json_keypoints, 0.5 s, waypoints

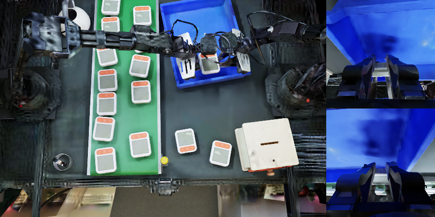R 92 -201 70, -9 61 -79, -99 -12 2, 15. L 83 -119 70, 5 -54 -84, 100 9 1, 15. Camera -304 11 989, 24 -1 -97, -2 -100 0
{"right": {"points": [103.2, -274.0, 164.0, 109.8, -198.5, 69.3, 74.6, -202.6, 70.1]}, "left": {"points": [76.9, -54.3, 170.9, 100.6, -117.1, 69.8, 65.8, -120.2, 69.7]}}

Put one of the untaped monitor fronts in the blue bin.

{"right": {"points": [100.8, -271.7, 157.0, 105.0, -196.1, 62.3, 70.0, -199.6, 64.5]}, "left": {"points": [70.4, -59.3, 179.0, 93.5, -127.7, 81.6, 59.0, -130.5, 81.5]}}
